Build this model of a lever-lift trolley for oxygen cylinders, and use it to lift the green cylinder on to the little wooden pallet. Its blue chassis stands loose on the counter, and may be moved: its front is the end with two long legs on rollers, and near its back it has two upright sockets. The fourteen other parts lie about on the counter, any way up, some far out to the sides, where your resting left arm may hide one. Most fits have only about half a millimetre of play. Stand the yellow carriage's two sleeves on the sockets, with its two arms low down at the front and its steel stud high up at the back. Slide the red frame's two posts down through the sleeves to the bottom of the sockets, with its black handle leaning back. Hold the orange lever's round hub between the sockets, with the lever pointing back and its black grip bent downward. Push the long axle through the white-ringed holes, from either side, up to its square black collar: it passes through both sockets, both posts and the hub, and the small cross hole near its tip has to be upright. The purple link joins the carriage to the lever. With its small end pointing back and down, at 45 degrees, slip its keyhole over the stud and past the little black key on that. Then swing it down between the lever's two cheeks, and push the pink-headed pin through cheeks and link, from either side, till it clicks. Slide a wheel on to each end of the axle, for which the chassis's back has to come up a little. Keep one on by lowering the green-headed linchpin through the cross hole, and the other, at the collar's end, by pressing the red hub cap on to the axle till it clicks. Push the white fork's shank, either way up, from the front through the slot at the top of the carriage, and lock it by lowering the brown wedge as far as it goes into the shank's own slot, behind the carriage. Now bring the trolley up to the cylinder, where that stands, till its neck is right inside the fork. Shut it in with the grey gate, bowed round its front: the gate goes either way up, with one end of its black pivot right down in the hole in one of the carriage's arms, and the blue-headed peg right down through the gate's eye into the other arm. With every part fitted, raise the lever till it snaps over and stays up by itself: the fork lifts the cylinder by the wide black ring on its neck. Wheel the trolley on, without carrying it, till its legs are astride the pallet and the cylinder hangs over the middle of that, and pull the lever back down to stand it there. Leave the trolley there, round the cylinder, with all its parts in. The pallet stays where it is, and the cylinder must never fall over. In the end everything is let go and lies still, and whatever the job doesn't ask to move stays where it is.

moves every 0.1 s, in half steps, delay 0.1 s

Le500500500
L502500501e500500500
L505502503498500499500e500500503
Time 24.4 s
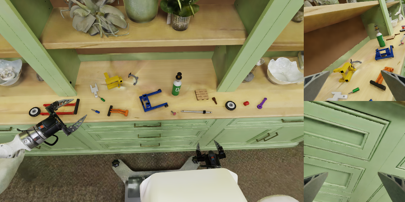C560 R577741316502539592596474509087e594653195 L417665334571509570562541433086e391612223

L508504503497502498500e499502504
L510506502e501502506
L511506505495502497500e500502507
L514506505493502495500e500502507
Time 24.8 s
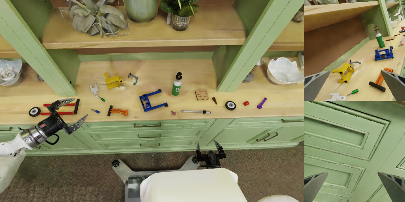C560 R577741316502539592596474509087e594653195 L419666334572509569562538431086e392613224

L515504506494504498500e501502508
L520506507492504497500e500502510
L523504506493504495500e501502513
L524506504493506495500e500500514
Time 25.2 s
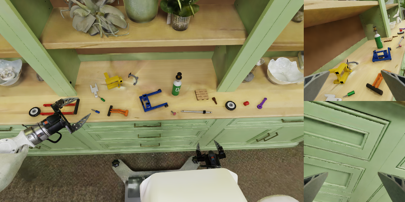C560 R577741316502539592596474509087e594653195 L422667336573510567561534428086e392613226

L524504507491506496500e500500517
L523502509491506496500e500498517
L524500507492508497500e500498517
L523502506490508498500e500496517
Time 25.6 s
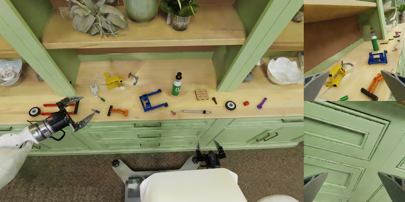C560 R577741316502539592596474509087e594653195 L427667337577513563558527423086e392612229

L523498506490506498500e499492516
L521496505490506498500e500490514
L520496502490508498500e500490517
L518494503490508500500e500488517
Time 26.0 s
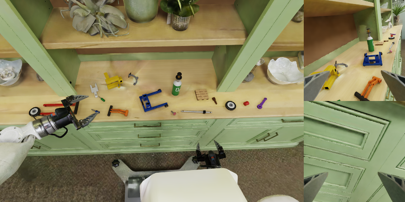C560 R577741316502539592596474509087e594653195 L432666338580516558555520419086e392611232

L515494503490506500500e500486514
L513490502488506499500e500484514
L511492498488506499500e500482514
L508488499490506500500e501480513
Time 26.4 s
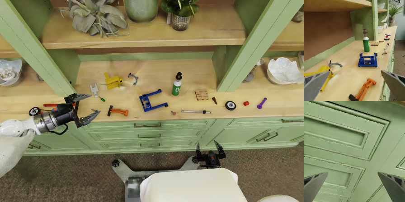C560 R577741316502539592596474509087e594653195 L434665339582519554552514416086e392608235

L502490497489506502500e500480510
L498486496489504502500e500478507
L496486495489502502500e499478504
L495484494489502502500e500478503
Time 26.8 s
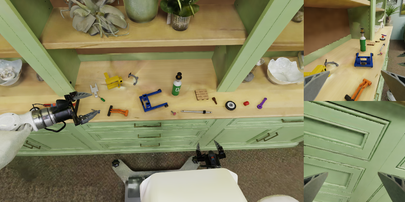C560 R577741316502539592596474509087e594653195 L434662338584525549549507413086e391604237

L490482490487502501500e500478503
L487482491490502500500e500478500
L484482491490500500500e500478500
L482484490490498500500e501478496
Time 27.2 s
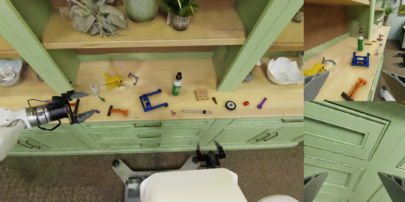C560 R577741316502539592596474509087e594653195 L432659336584529546548499412086e391599236

L482482490490498500500e500480493
L484482489490498500500e500482493
L482480487493498500500e500482490
L482482487493498500500e500484490
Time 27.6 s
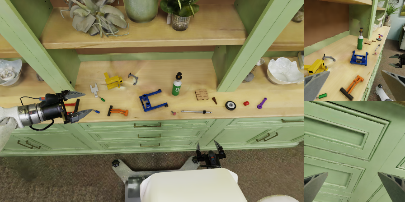C560 R577741316502539592596474509087e594653195 L429655334584531545549494413086e391596235

L482484487491496499500e500486490
L484484489494496498500e500486490
L484486489494498498500e500488493
L485486490494498498500e500492493
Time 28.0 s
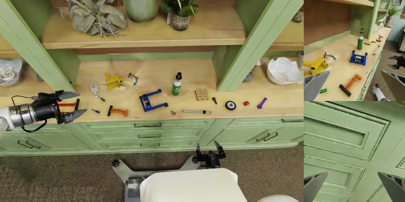C560 R577741316502539592596474509087e594653195 L425651332583533545551489415086e391593233

L484488491494496498500e500492490
L487490491495496497500e500494490
L491492492e500494493
L493494493e499496494
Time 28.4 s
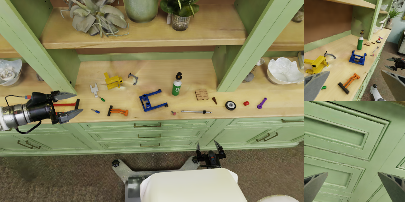C560 R577741316502539592596474509087e594653195 L423649330583533546552486416086e391592232

L495498494497498500500e501496496
L496500495e500498497
Le500500500
hold
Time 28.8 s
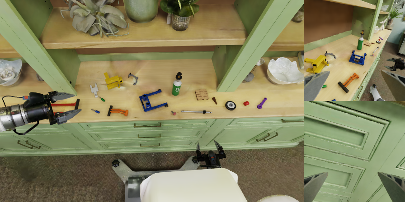C560 R577741316502539592596474509087e594653195 L422648330582533547553485417086e391591231

hold
hold
hold
hold
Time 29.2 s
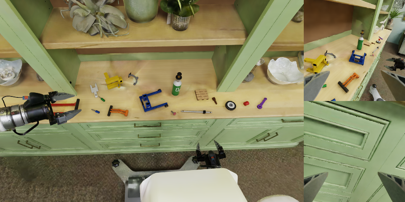C560 R577741316502539592596474509087e595652195 L422648329582533546553485417086e392589230

hold
R491472499487502505500 L499500502492488504500
R485444497474504509500 L499502502485478511500
R485444504485500507500 L503494500492486509500e513434485
R484446501485500507500 L499496494488486511500
R483444493473504511500 L498502499484478513500
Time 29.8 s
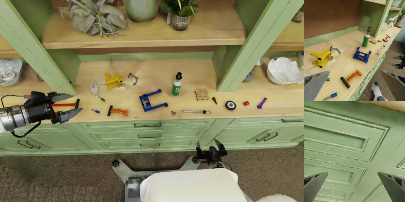C560 R575733314502554584597480511087e599647192 L422649330573543553565481426086e394579227

R483440503484502509500 L501498496489484509500
R484438506484500509500 L501500496489484509500
R483440496472502509500 L498502499484478513500
R487438508485502507500 L502496497489486509500
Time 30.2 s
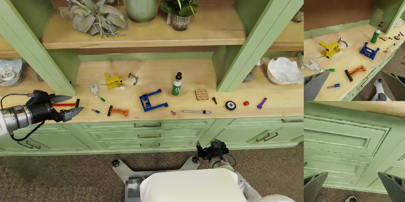C560 R572724313499567574599488512087e601644190 L421649330562553558575480437086e398568225

R485436514488504506500 L502498497489486509500
R482438505476504510500 L498502499485480511500
R482428519486504510500 L503496500490484510500
R486426524489504509500 L503496500490484510500
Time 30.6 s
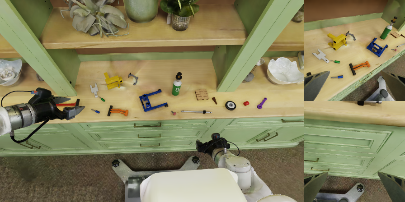C560 R568713313496578563599496511087e600648194 L421649330551562560584481449086e404559223

R479430517483504510500e546518588 L501500498486482510500
R483424527487504508500e588490612 L504496501489484509500
R483428525485504504500e577492620 L507490505490486510500
R477422530485504507500e550504628 L507492505490486510500
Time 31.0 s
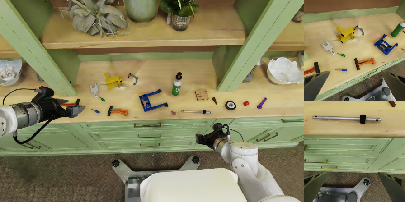C560 R564701315492585553600506506087e606651209 L420650329536572559592483465086e410552222

R472414537487504508500e546494637 L505492506490484510500
R483438532495502504500e542480600 L508494503494492505500
R485444539499504502500e539470591 L509494504494492505500
R478448538498506506500 L505498503489486509500
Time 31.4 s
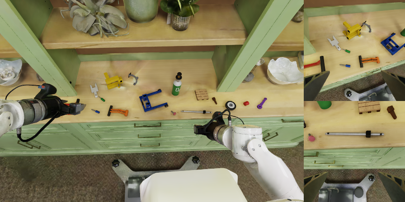C560 R558690320489588547599511502087e614648228 L420650329526578557596486476086e414547223

R475440546501506506500 L508496503489486512500
R485462531e525462559 L508496503495492507500
R488462535505504503500e523460555 L508498503494492505500
R481458541504506505500 L505498503489486509500
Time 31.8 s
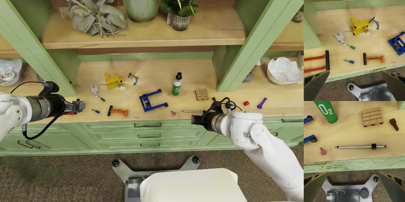C560 R554681327487587548599515499087e618643243 L419650329516583554599491486086e419544225

R475448551504506505500 L509496504488484511500
R482466533e513458551 L509498504494492505500
R499462533e517446549 L509500504493492507500
R501452540500502497500 L506500502489486509500
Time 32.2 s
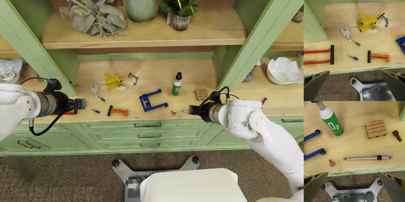C560 R551674333486586549598518496087e619637253 L419649329506587550600495496086e423541228

R503438551501504496500 L509498504488486511500
R524440543495500489500e517398560 L507498505494492505500
R547444538490498483500e521380546 L507498507
R557444537491498482500 L505498503
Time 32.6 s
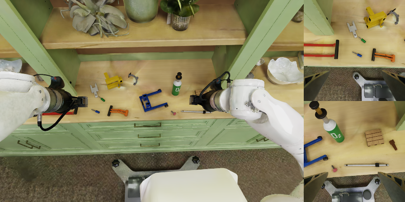C560 R553664340490589545599513496087e621622264 L420649329498590544600500504086e428538232

R562452526490496479500 L505498503
R565462516488494479500 L505498503
R561468513489494480500 L505498503
R538478512496498488500 L505498503
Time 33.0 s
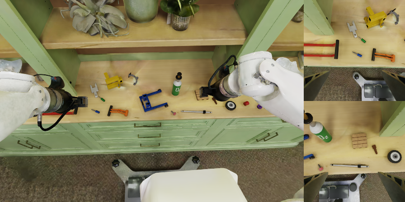C560 R565656344501594535600498501087e623602269 L420649329498590544600500504086e428538232

R531484507497500491500 L504498505
R530488502494498491500 L505498503
R531486505494498491500 L503500502
R524488504496498492500
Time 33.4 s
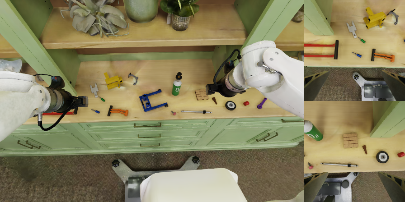C560 R571653344506595532600492503087e623594269 L420649329498590544600500504086e428538232

R521490505497498493500
R517492504496498495500
R515494503
R513492502498498496500
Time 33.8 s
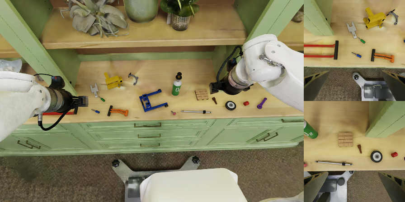C560 R574652345509595530599489504087e622589269 L420649329498590544600500504086e428538232

R514494500496498495500e496472499
R513494502e494470501
R508496503
R503498502
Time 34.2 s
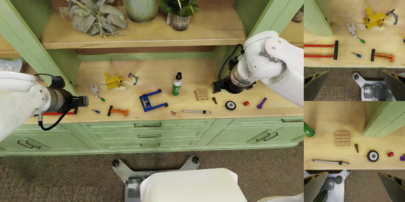C560 R576651345511595528599487505087e622586269 L420649329498590544600500504086e428538232

hold
hold
L509512526508496503460
L518526551515490506460
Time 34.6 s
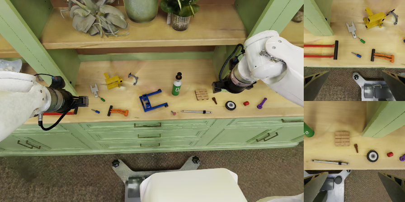C560 R576651345511595528599487505087e622586268 L420649331497589546600500505079e428538233

L520528531508494503460
L518528530508494503473
L518528551515488506486
L526538550513488506495
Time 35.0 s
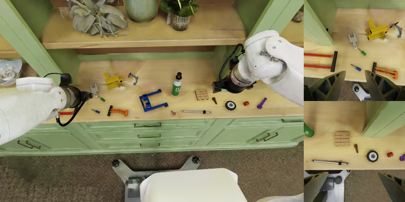C560 R576651345511595528599487505087e622586268 L424655342489582556599503514028e429540243

L526540550513490506500
L526538554515490506500
L523536550514490505500e491538565
L525536552514490505500e489544565
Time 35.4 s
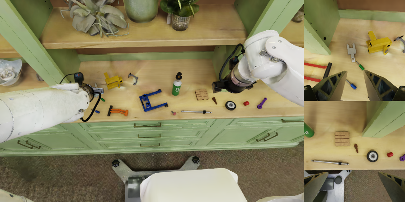C560 R576651345511595528599487505087e622586268 L427661352481576563597506522027e431544255

L526536557517488504500
L527538553514490505500
L526540554513490506500
L523538558515490506500e507566571
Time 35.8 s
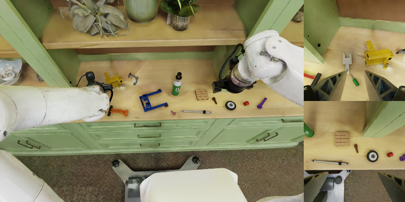C560 R576651345511595528599487505087e622586268 L432667364473567569595506531027e432553269

L526538554515490506500e503572563
L521538554515488503500
L521534554514492505500
L517530546511494505500
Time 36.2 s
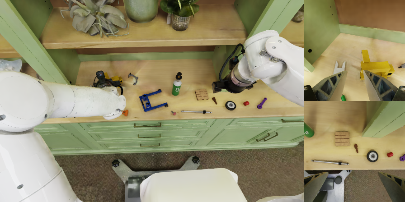C560 R576651345511595528599487505087e622586268 L435673376464557574592506540027e435565281

L513524534508494503500e513552531
L507518529506496502500e498544520
L500516524
L495514521502498501500
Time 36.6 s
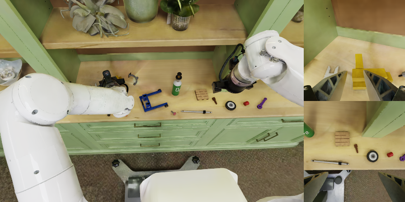C560 R576651345511595528599487505087e622586268 L437678383460552576590505544027e439575288

L497508518503498502500
L500508514
L498508513
L500506514e494520505
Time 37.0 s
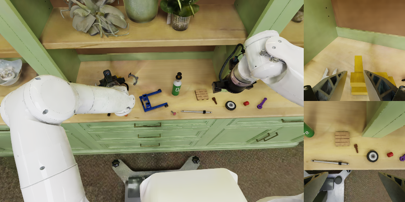C560 R576651345511595528599487505087e622586268 L437680385459550576589506545027e440578289

L500506514503498500500e494520505
L496506509
L498502503
hold
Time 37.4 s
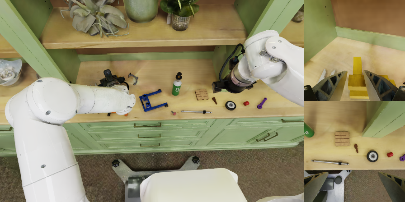C560 R576651345511595528599487505087e622586268 L436681387458550576589505546027e439581290

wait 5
L496508517
L491518528
L490522525
L490520518
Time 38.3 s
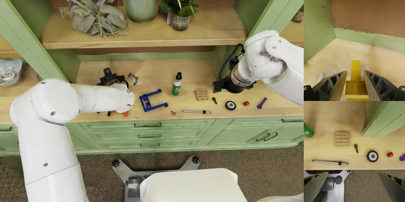C560 R576651345511595528599487505087e622586268 L435683392458549576589505546027e440584291

L492516514
L492514511
L495512511
L495510507
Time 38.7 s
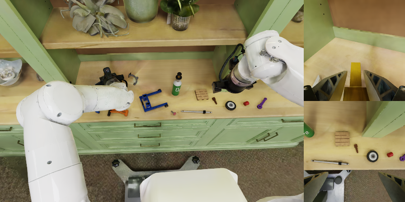C560 R576651345511595528599487505087e622586268 L434685394458549576589505546027e440587292

L497510505
L495512507
L496510509
L497508505500502500473
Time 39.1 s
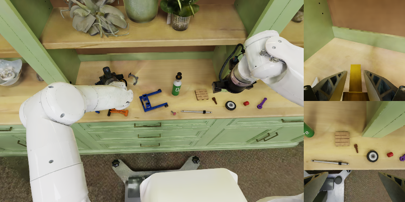C560 R576651345511595528599487505087e622586268 L433686396458549576589505546027e440588292

L500506500500502500473
L497506498499500502483
L495504497497500500483
L495506497497500500483
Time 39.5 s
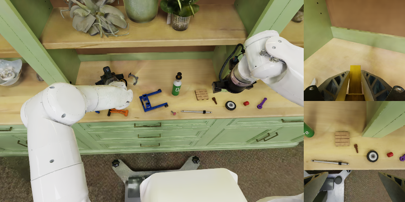C560 R576651345511595528599487505087e622586268 L433686397459549577589505545018e440589293

L495504497
L497504498
L497504498
L495504497
L495504497
L497504498
L497504498
L495506497
L495504497
L497504498
L497504498
L495504497
L495504497
L498474496
L498444496499500502490
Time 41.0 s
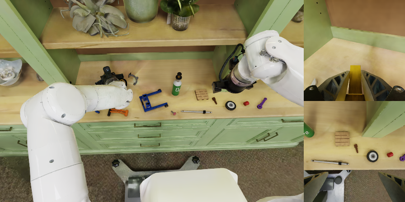C560 R576651345511595528599487505087e622586268 L433686396459550576589506545018e440587292

L505438496496510512490
L512454489491520520490
L514478483487522525490
L513486485486522527490
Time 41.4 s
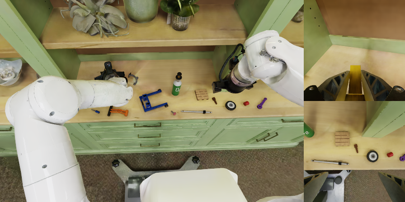C560 R576651345511595528599487505087e622586268 L437677395462550578592516535018e441579290

L514494483486522527490
L513494485487522525490
L514498483487522525490
L514498483487522525490
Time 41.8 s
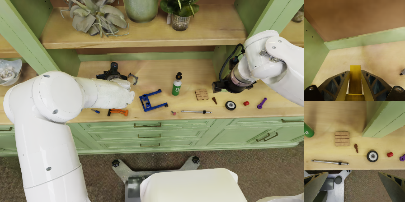C560 R576651345511595528599487505087e622586268 L442675391466551579592537515018e446573289

L516500484486524527490
L515498486488524528490
L513500485487522525490
L513502485487522525490
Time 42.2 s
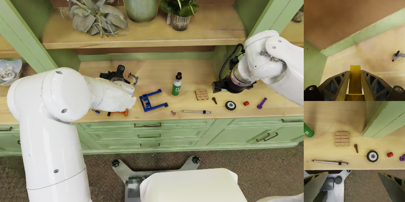C560 R576651345511595528599487505087e622586268 L446675388470553580586552498018e451569289

L513500485487522525490
L513502485486522527490
L513502485488522528490
L513504485487522525490
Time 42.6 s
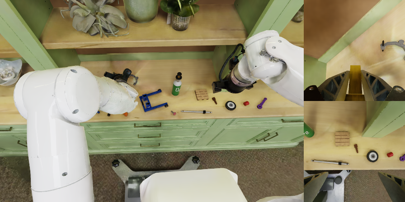C560 R576651345511595528599487505087e622586268 L452676385474555579571567477018e458566288

L513506485487522525490
L510502485489522526490
L513504485487522525490
L510506485486522527490
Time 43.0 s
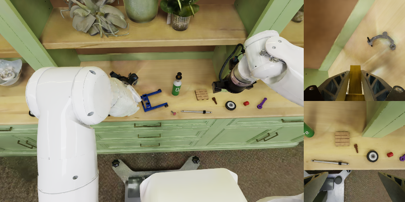C560 R576651345511595528599487505087e622586268 L457678381478559578553574459018e465564287

L512504486486522527490
L513506485487522525490
L512504486489522526490
L510506485489520526490
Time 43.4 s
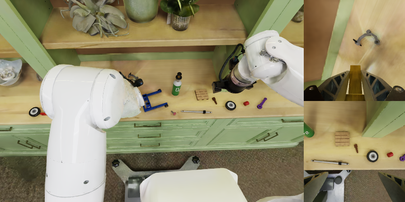C560 R576651345511595528599487505087e622586268 L461680378480562576531577444018e471562285

L512508486487522525490e509498497
L511508488487522525490e503498500
L519510487487520522490
L523512484487522525490
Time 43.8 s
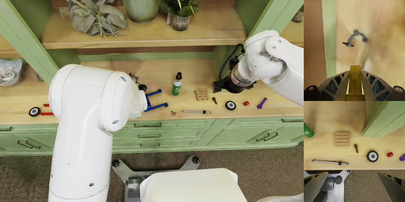C560 R576651345511595528599487505087e622586268 L464681376480565573510575435018e474562285

L524510487487524525490e510502500
L518512488487522525490e498502503
L522516486488522521490
L524522483487522522490
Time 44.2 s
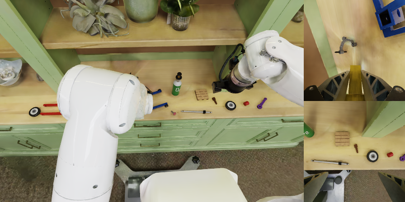C560 R576651345511595528599487505087e622586268 L469684373480569570485569429018e477563284

L519528484487522525490
L512528489490520522490e492518514
L502520494493512517490e470514518
L506522495495504504490
